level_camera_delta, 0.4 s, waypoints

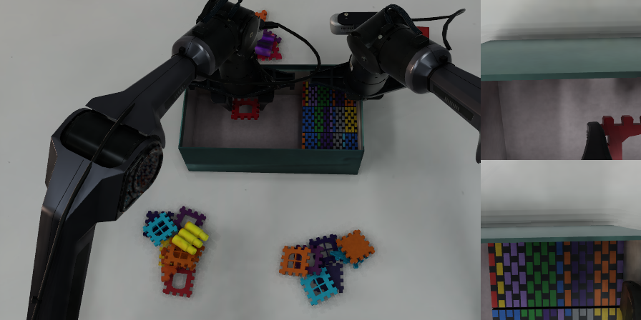R 130 779 455, 2 97 23, 100 0 -6, 2. L -58 793 455, 1 100 6, 100 -1 -5, 47. Camera 856, -8 91 40, 100 8 0

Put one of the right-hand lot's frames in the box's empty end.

R500500500500500500498 L501546503501500500489
